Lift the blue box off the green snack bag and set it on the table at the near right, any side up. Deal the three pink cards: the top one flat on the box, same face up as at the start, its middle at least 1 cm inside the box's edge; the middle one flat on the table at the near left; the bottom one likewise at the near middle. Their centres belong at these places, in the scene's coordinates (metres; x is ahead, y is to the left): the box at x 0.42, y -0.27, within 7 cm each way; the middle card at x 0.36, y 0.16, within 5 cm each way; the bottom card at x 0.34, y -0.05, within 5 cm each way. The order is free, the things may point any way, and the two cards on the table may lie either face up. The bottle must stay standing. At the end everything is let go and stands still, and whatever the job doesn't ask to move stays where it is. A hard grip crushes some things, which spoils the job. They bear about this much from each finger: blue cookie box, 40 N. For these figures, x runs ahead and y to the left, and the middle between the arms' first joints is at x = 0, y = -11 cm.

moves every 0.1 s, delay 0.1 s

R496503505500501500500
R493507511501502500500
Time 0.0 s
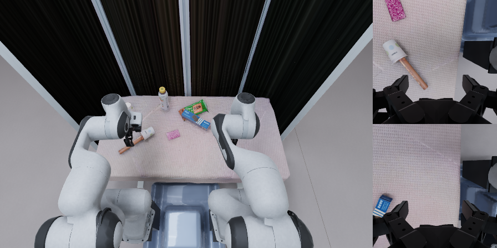C559 R556737371497600499495499400085e553651254 L427736373502600499504499400085e428651255

R484515524502505500500
R475523535502508500500
R464534548502511500500
R456541558502513500500
R452546566502514501500
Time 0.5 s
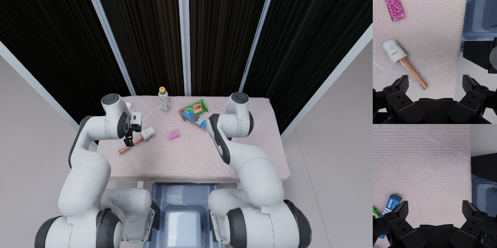C559 R549743382499600505486505401085e552648265 L427736373502600499504499400085e428651255

R449548570501515501500
R449549573501515502500
R449550574502516502500
R450550575502516501500
R452550575502516500500
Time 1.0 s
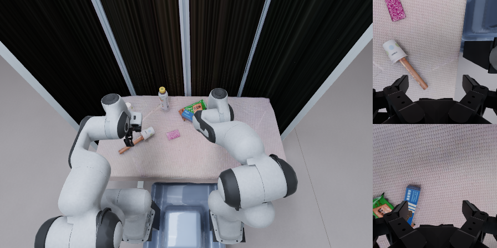C559 R532758406500599511468510406085e549644294 L427736373502600499504499400085e428651255

R455549572503515500500
R457549570503514501500
R462549562503513501500
R467549556502512501500
R475548545502510500500
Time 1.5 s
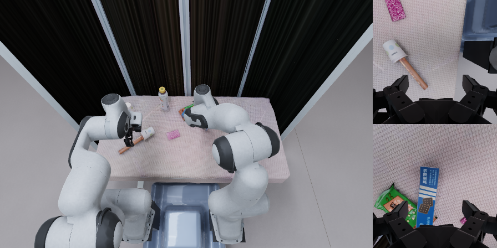C559 R518773428502599515453514413085e547651322 L427736373502600499504499400085e428651255

R482547538502508500500
R490543528502505500500
R494539521501503500500
R497531515
R499523512
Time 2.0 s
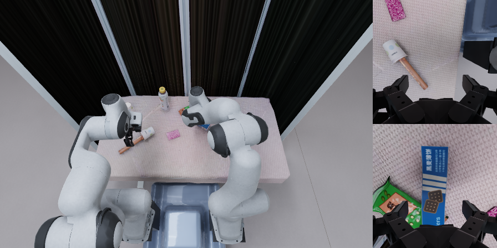C559 R514788436502599515448514416085e545659336 L427736373502600499504499400085e428651255

R499515509
R499509507
R498506506
R498505505
R498505504
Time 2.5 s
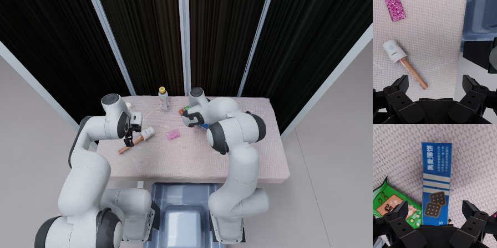C559 R514790438502599516447515416085e545661339 L427736373502600499504499400085e428651255

R499505503
R499505502
R500503502
hold
hold
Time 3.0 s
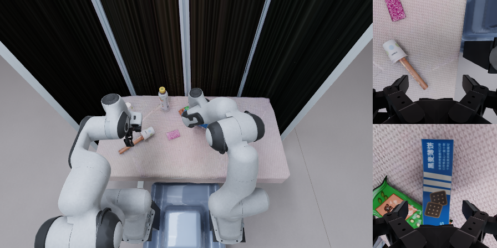C559 R514792439503599516447515417085e544662340 L427736373502600499504499400085e428651255

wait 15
R501504499
R501509499
R501518500501500499500
R502527501
R501530502
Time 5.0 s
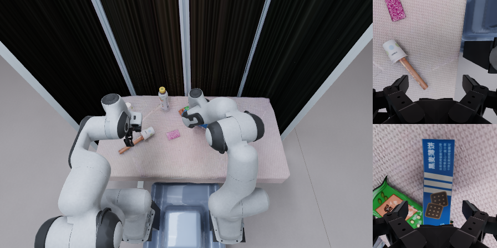C559 R514794439504599517447516416085e544663341 L427736373502600499504499400085e428651255

R501530503
R501524504
R500518505
R500511506
R499507506
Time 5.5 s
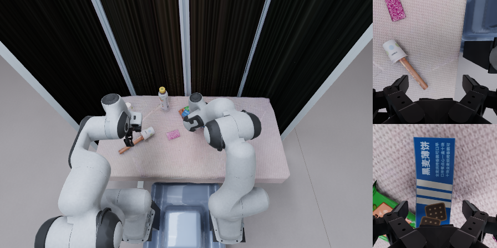C559 R515801438504599516448516416085e543666345 L427736373502600499504499400085e428651255

R499505507
R499504507
R499504507
R499505506
R499505505
R499504504
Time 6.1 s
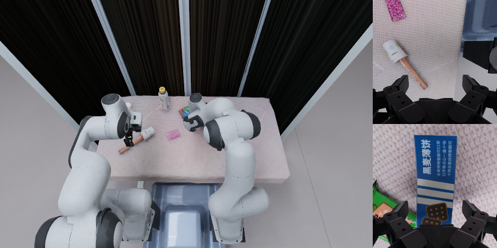C559 R515802439504598517447516417085e543667345 L427736373502600499504499400085e428651255

R500502502
R500500501
hold
hold
hold
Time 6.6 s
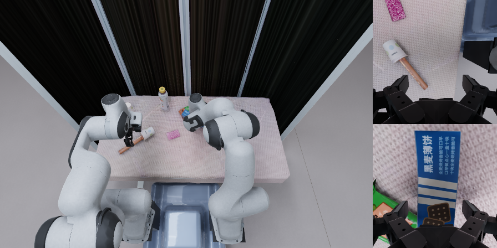C559 R515803440504598517447517417085e542668346 L427736373502600499504499400085e428651255

hold
R500499499500500500460
R500499499500500500460
R500499499500500500460
R500499499500500500460
R500499499500500500460
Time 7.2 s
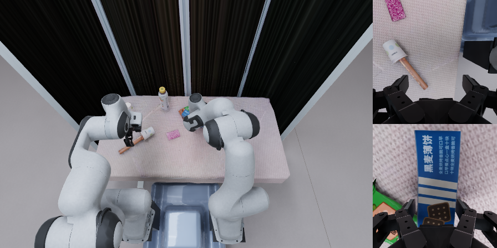C559 R515803440504598517447517417053e542668346 L427736373502600499504499400085e428651255

R501499499500500500460
R501499499500500500460
R501499499500500500460
R501499499500500500460
hold
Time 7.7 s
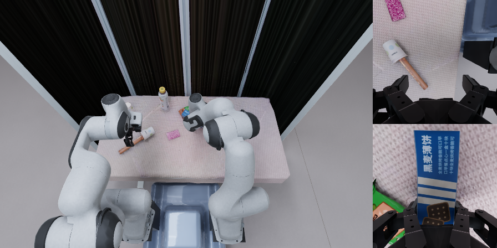C559 R515802439504598517447517417046e543667346 L427736373502600499504499400085e428651255

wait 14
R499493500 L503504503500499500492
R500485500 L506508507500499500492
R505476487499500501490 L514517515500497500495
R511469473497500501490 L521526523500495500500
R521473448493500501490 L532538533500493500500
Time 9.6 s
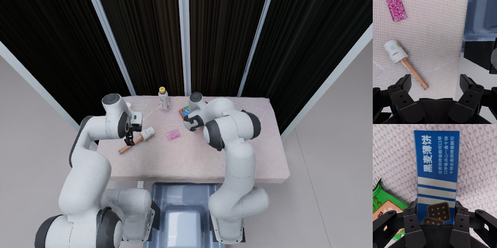C559 R516798439504598519447518417046e544664342 L429738376501600500505500400077e429649259

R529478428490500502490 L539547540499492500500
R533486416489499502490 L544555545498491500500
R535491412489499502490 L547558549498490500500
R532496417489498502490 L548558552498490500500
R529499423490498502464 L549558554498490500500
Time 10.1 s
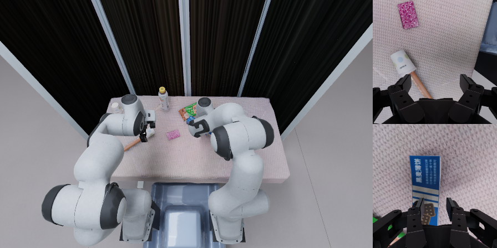C559 R527794414502600509446508416027e548654329 L442754389500600501515501401077e430644278

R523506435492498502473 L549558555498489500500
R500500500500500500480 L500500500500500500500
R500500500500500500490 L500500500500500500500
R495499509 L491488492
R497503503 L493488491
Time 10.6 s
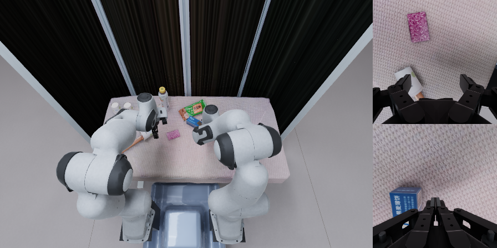C559 R532793403502600505446505416001e550650321 L451763398500600501520501402077e432643295

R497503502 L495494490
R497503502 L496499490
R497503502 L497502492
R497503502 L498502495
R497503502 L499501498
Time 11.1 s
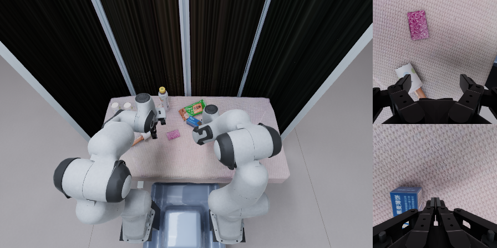C559 R532793403502600505446505416001e550650321 L449762396500600501519501402077e432643291

R497503502
R497503502
R497503502 L501499502
R497502502 L501499502
R498501501 L501499502
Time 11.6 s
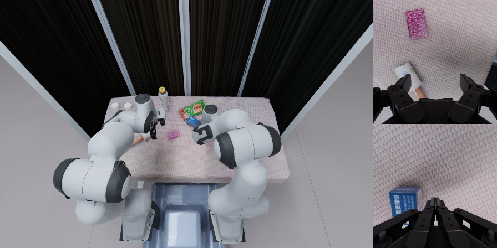C559 R532794403502600505446505416001e550650321 L449762395500600501519501402077e432643291

L501499502
hold
hold
hold
hold
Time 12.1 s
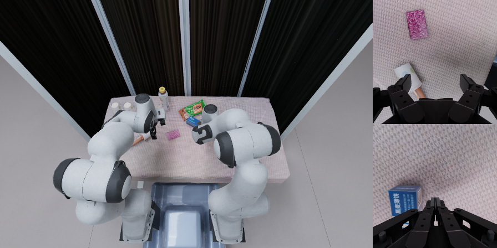C559 R531795403502600504446505416001e550650322 L449762396500600501519501402077e432643291

hold
hold
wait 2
R500494503500500500540
R498490506500500500540
R493488520500500500540
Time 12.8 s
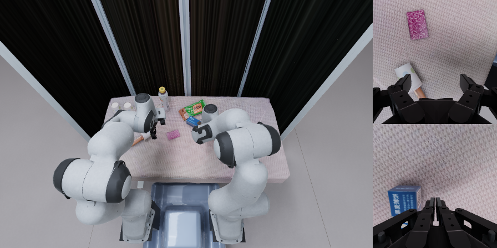C559 R531794404502600504445504416012e550651323 L449761396500600501519501402077e432643291

R488488532499499500540
R482493546498499501540
R476501556497499501540
R476515556497499502540
R476528552497498502537
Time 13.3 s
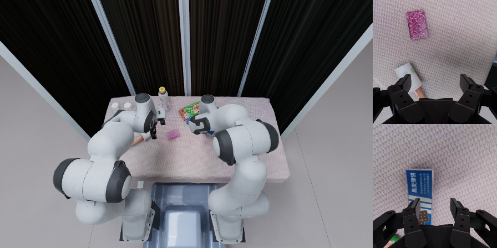C559 R526789418501600503446503416057e549654328 L449762396500600501519501402077e432643291

R482539539496499502528
R488545529496499501519
R494542518497499500510
R498537512
R500528509
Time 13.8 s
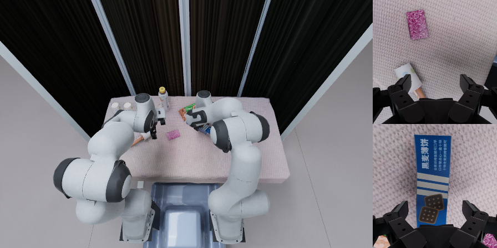C559 R521801426498600497445497416085e549663341 L449762396500600501519501402077e432643291

R501520509502498498500
R502513509503498498500
R503508509504498498500
R503506509504498498500
R504506508504498498500
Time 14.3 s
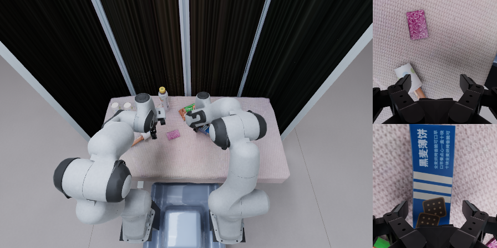C559 R520805427498600496445495416085e548666345 L449762396500600501519501402077e432643291

R504506508504498498500
R504506507504498498500
R503505506503499499500
R501504503
R501502501
hold
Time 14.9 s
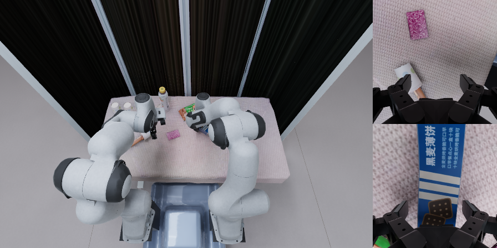C559 R521807428499600499447499415085e547666346 L449762396500600501519501402077e432643291

hold
hold
hold
R500499500500500500460
R500499500500500500460
R500499500500500500460
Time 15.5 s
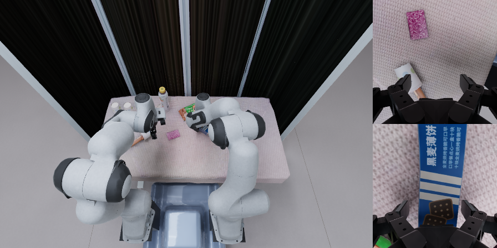C559 R522807429499600499447499415072e547667346 L449762396500600501519501402077e432643291

R500499500500500500460
R500499500500500500460
R500499500500500500460
R500499499500500500460
R500499499500500500460
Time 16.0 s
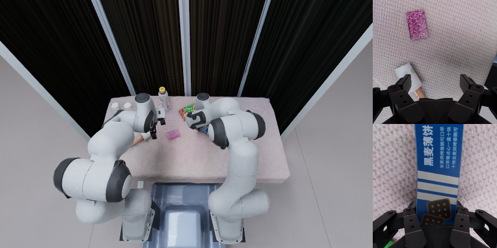C559 R522807429499600499447499415046e547666345 L449762396500600501519501402077e432643291

R500499499500500500460
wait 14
R500492499 L503504503
R500485499 L505507506500499500500
R504475487 L512516514500497500500
R509468473 L519523522500496500500
R517472451 L529534533500494500500
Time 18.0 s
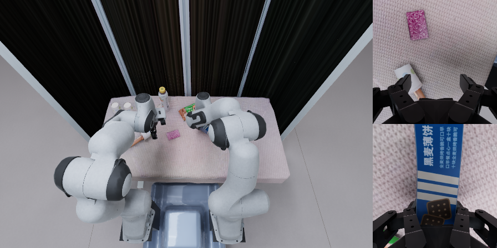C559 R522802428500600501447501415046e548663341 L451764397500600501520501402077e432644296

R523477434 L536543541500492501500
R526486426 L540549546500491501500
R525493427 L541553548499491501500
R522500436 L539554545499492501500
R519504445 L536553543499492501500
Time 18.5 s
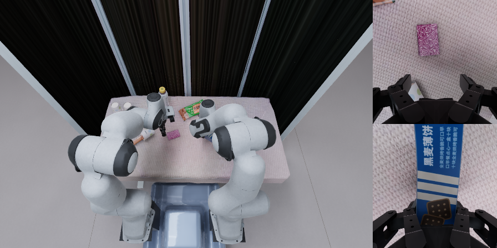C559 R530798405501600499446500416046e549654329 L462778410500600500527500404077e434648316

R513510460 L530551536500492501500
R509515472 L525548531501492501500
R504516485 L517544524501493501500
R502516495 L512540518501494501500
R502513502 L508534514501496501500
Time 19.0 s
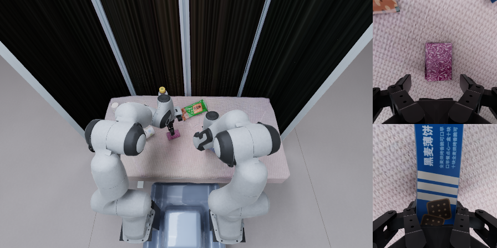C559 R533802392501600499446500416046e550651323 L470795418501600498534498406077e437657334

R502513506 L506529511502497502500
R502512507 L505522509502497502500
R502512507 L505517507502498502500
R502510507 L505510506502498501500
R501508507 L504506506503498501500
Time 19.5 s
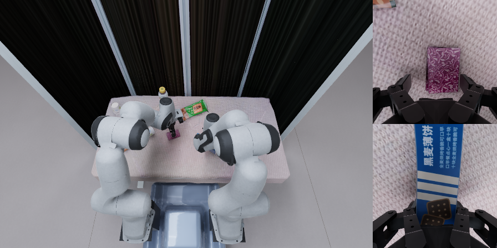C559 R533804392500600499445499416046e550652325 L471803419500600497535497406077e438662340

R501507507 L504503506503498501500
R501506507 L503502505503498501500
R501506507 L503502504502498502500
R501505506 L503502504502498502500
R500503505 L504502503
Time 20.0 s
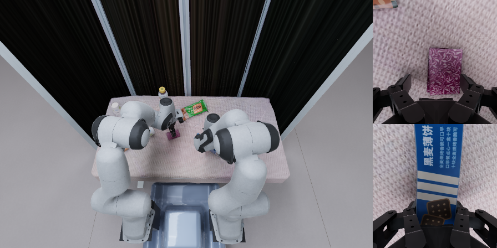C559 R534806393499600500446499416046e550652326 L471803420500600499536499407077e439662341

R499501503 L503502502
L501502502
hold
R499499499
R500499498
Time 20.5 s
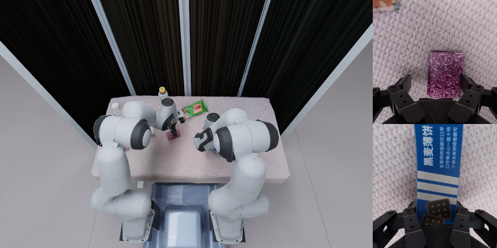C559 R533806394499600500447499415046e550653328 L471804420499600500537500407077e439663341

R500499498
R500499498
R501499498
R501499498
R501499498
R500499498
R500499498
R500499498
R500499498
R500499499
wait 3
R500498500500500500539 L502500493
R500498500500500500539 L503502488
R500498499500500500539 L503502485500501499500
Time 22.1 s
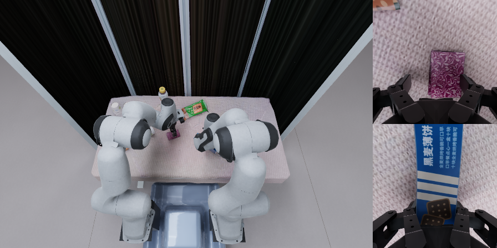C559 R533806394499600500447499415054e550653328 L472804420499600500537500407077e439663341

R500498499500500500531 L503502483
R500492498499500500522 L501504486
R500485498499500500513 L500505490
R501468498 L499505493
R501453498 L499506495
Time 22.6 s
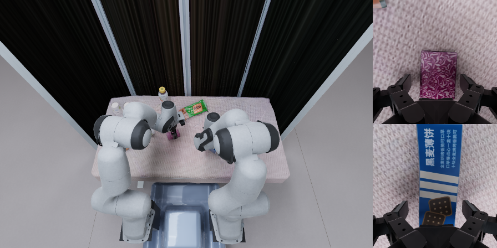C559 R534803394499600500446500416084e550651323 L473806417499600499536500407077e440663342

R518440496 L499507496
R536433494 L499508497
R562445491 L499508498
R580460488 L499508498
R590475486 L499508499
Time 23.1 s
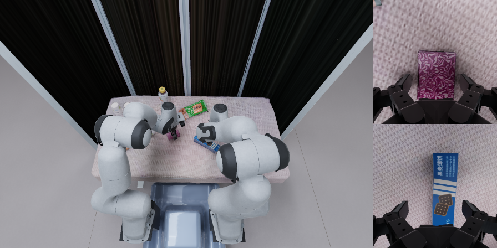C559 R547782394500600501446500416084e551645306 L473808416500600499535499406077e440663342

R592484486 L498507499
R587487488 L498506499
R582488490 L498505499
R570489492 L498505499
R560489495 L498505499
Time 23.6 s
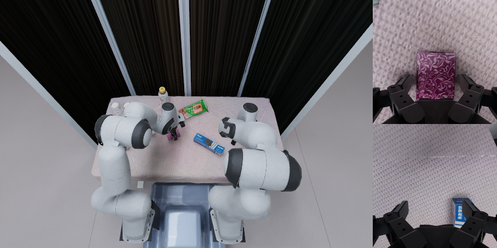C559 R579777389499600501445500417084e555644298 L473809416500600499535499406077e440664343

R544491498498498499500 L498505499
R533493500498497499500 L498504499
R521496501497497499500 L498504499
R513498501497497499500 L498504499
R509500501497498499500 L498504499
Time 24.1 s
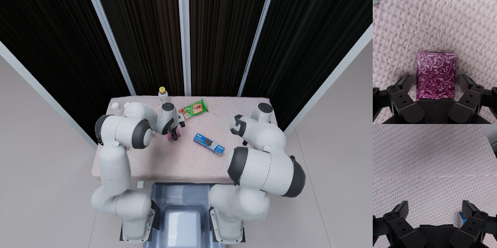C559 R590774388498600502445500416084e557644297 L473809416500600500535500406077e440664343

R508501501497498499500 L498504499
R508501500497498499500 L498504499
R508501501497498499500 L498504499
R507501501 L498504499
R506502502 L498504499
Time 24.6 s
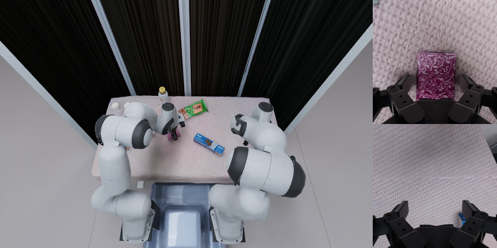C559 R591774387499600500446499416084e557644297 L473809416500600500535500406077e440664343

R503503502 L498504499
R501503502 L498504499
R499502501 L498504499
L498504499
L498504499
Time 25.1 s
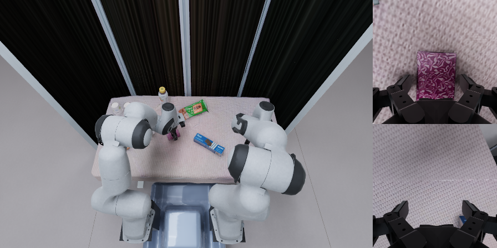C559 R592775388499600498447498415084e558644299 L473809416500600500535500406077e440664343

L498504499
L498504499
L498504499
L498504499
L498501499501499501500
L498499499502499502500
L498496500504499502500
L498494500505499502500
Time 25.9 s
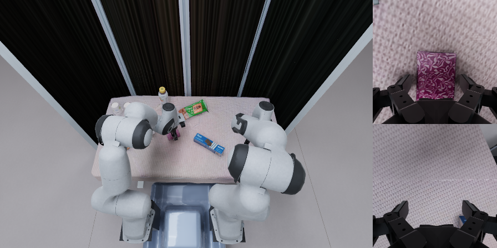C559 R592775388499600498447498415084e558644299 L473809416498600501535501406077e441664342

L498493500505499502500
L498492500504499501500
L498493499503499501500
L498494498
L498494498
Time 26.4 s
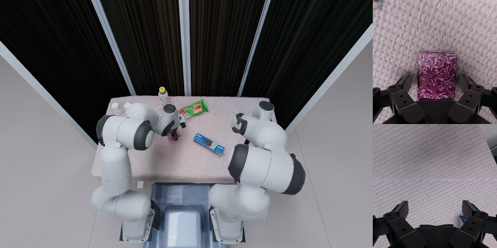C559 R592774388499600499447499415084e558644299 L473808416497600505535505407077e442663341

L497494498
L497494498
L498494498
L498495498
L499496498
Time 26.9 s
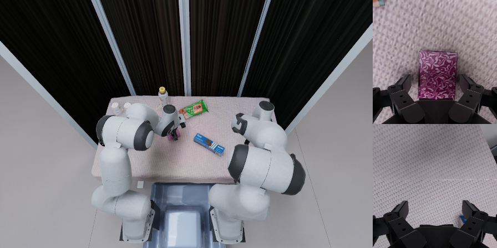C559 R592774388499600499447499415084e558644298 L472807416497600506536506407077e442662341

L500498498
hold
hold
hold
hold
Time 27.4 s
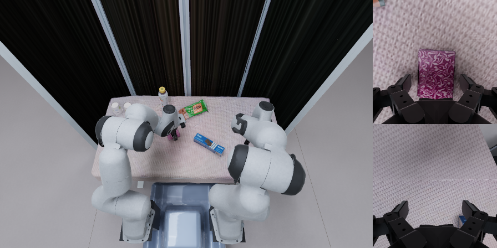C559 R592774388499600499447499415084e558644298 L472807416497600506536507407077e442662340

hold
L500501501500500500470
L500501501500500500470
L500501501500500500473
L500501501500500500482
L500501501500500500490
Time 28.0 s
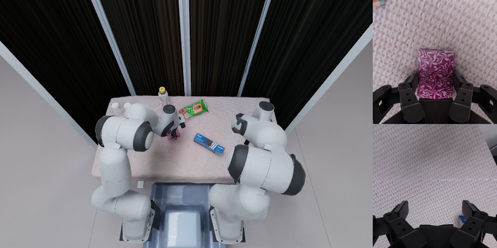C559 R592774388499600499447499415084e558644298 L472806416497600506536507407052e442662340

L500502500499500500495
L500502500499500500495
L500501500499500500495
hold
hold
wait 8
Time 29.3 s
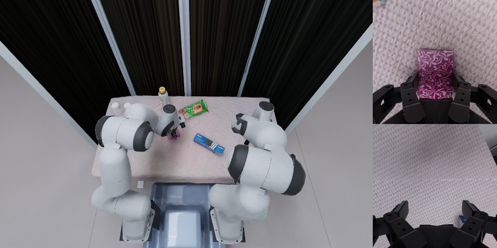C559 R592774388499600499447499415084e558644298 L472806416496600506536506407052e442662340

hold
hold
hold
hold
L501494500500500499483
L501487500
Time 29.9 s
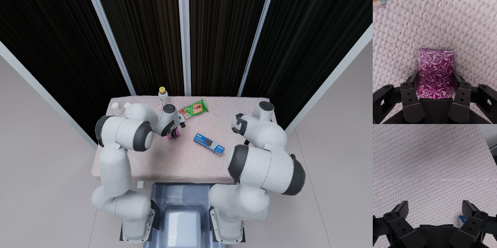C559 R592774388499600499447499415084e558644298 L472806416497600505537506407052e442661339

L511474497
L520461493
L542454485
L559453478
L573459472
